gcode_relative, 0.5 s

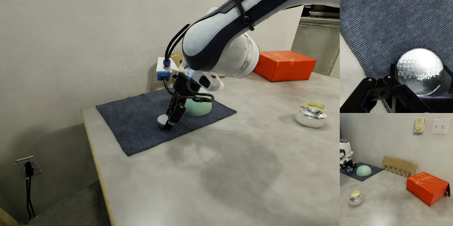R 721 397 20, 21 37 -91, 87 -50 0, 64. Camera 261 637 356, 76 -41 -51, -48 -88 -1

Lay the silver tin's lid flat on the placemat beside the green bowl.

G91 G1 X-0.3 Y-0.3 Z-3.3 A0.0 B0.0 C0.0 S87.3
